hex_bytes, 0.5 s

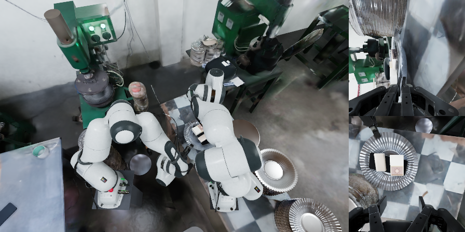R 220 1026 630, 2 100 1, -54 0 84, 70. L 125 1201 433, 56 37 74, -23 93 -29, 5. Camera 1245, 1 87 49, 100 -1 0

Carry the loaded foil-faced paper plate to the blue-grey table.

80580380480080080038480469C72AAA280F7F5FFF
